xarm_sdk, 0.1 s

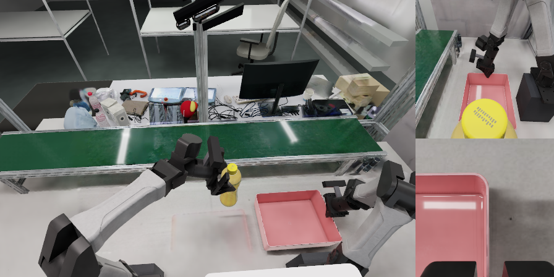R 234 -498 80, 32 2 -95, 1 -100 -2, 2. L 251 -13 431, 3 -93 -37, -100 -4 2, 61. Camera -76 74 1013, 67 -3 -75, -6 -100 -1
right.set_servo_cartesian([234.3, -497.6, 80.2, -178.6, -18.6, -0.1])
right.set_gripper_position(25)
left.set_servo_cartesian([251.5, -13.3, 430.6, 176.5, -68.5, -84.3])
left.set_gripper_position(699)

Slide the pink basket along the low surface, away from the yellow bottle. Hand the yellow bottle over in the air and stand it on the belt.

right.set_servo_cartesian([234.0, -497.5, 81.1, -178.9, -19.0, -0.1])
right.set_gripper_position(253)
left.set_servo_cartesian([251.3, -13.5, 430.7, 176.5, -68.5, -84.4])
left.set_gripper_position(513)
